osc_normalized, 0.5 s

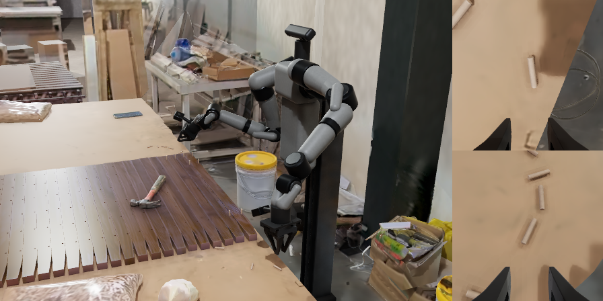R 351 -488 67, 51 -58 -64, -53 -79 30, 24. L 339 584 69, 1 8 -100, -96 -27 -3, 23. Camera 902 1708 826, -31 -89 -34, -94 34 0

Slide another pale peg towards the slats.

[0.023, -0.063, -0.062, 0.159, -0.362, -0.377, 0.46, 0.005, -0.007, -0.042, -0.102, 0.012, 0.138, 0.46]
